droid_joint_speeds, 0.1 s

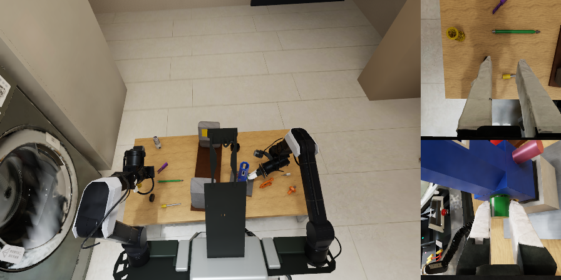R joints 7 128 -77 29 58 -59, 310 -142 359, -24 87 -42, 68 -16 -71, 17. L joints -3 56 -29 2 4 -3, 270 327 547, 58 1 -81, 3 -100 0, 25. Camera -189 39 1439, 56 1 -83, -3 -100 -3

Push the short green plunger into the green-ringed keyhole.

[0.02, 0.03, -0.05, 0.03, -0.01, 0.01, 1.00, 0.00, 0.00, 0.00, 0.00, 0.00, 0.00, 0.76]
